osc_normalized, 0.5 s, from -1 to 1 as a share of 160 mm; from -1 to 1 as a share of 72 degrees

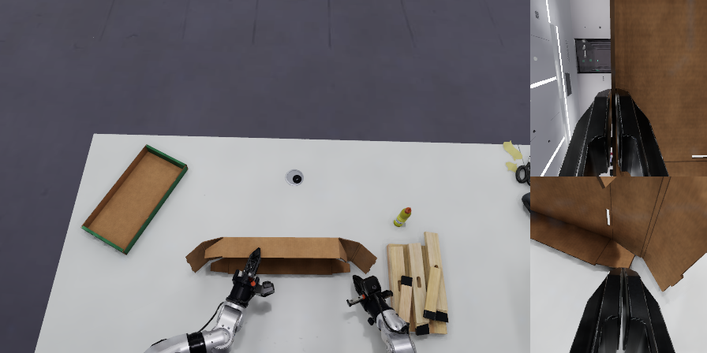R 276 -183 63, 79 33 -52, 37 -93 -3, 0. L 323 74 147, 93 -35 -3, -4 -1 -100, 3. Camera 42 37 1137, 45 2 -89, 1 -100 -2

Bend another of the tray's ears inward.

[0.047, 0.009, -0.240, -0.006, 0.016, -0.001, 1.00, -0.002, 0.002, 0.000, 0.000, 0.000, 0.000, 1.00]
